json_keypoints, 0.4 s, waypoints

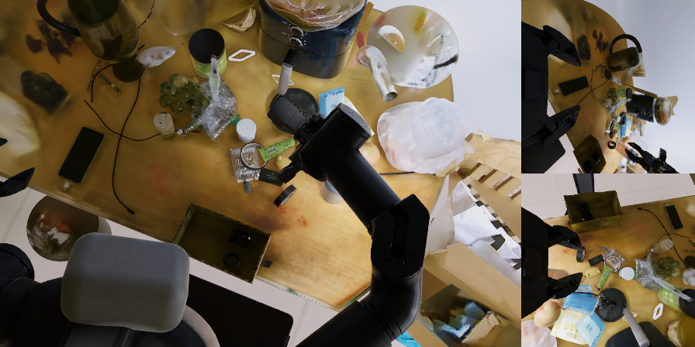R 484 -121 149, -6 26 -96, 96 -27 -13, 57. L 265 448 234, 75 -30 -59, -37 -93 0, 92. Camera 131 -184 1410, 24 9 -97, 37 -93 0
{"right": {"points": [491.3, -152.1, 265.1, 447.3, -110.7, 154.5, 520.6, -131.0, 144.4]}, "left": {"points": [175.8, 484.2, 305.6, 244.6, 396.1, 234.6, 286.3, 500.4, 234.3]}}

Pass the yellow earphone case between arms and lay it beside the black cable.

{"right": {"points": [546.7, -163.1, 225.5, 493.4, -132.3, 115.4, 570.4, -135.0, 104.9]}}
